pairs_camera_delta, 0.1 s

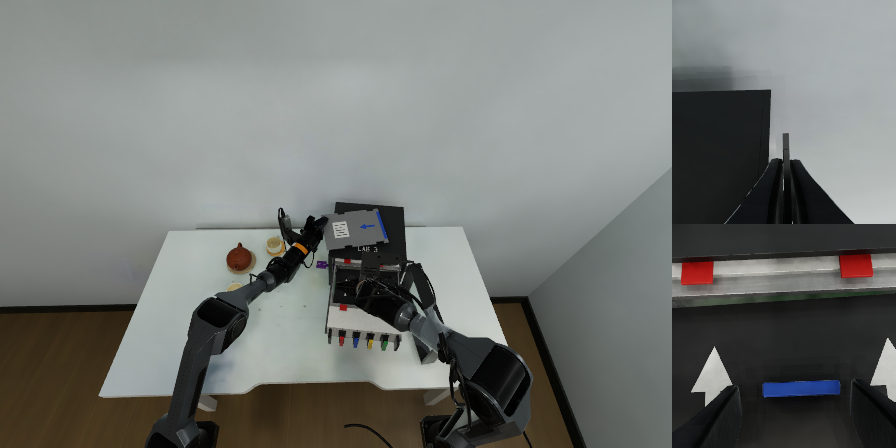R 85 176 844, 4 12 99, 100 8 -5, 59. L -40 -11 984, 52 -66 55, 0 -64 -77, 3. Camera 945, 1 -64 -77

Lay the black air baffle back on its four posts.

R: position x=+14 y=-5 z=-30 rotation rx=+1.1 ry=-2.2 rz=-3.3 grip=-6 | L: position x=+0 y=+0 z=+0 rotation rx=+0.0 ry=-0.1 rz=+0.1 grip=-3
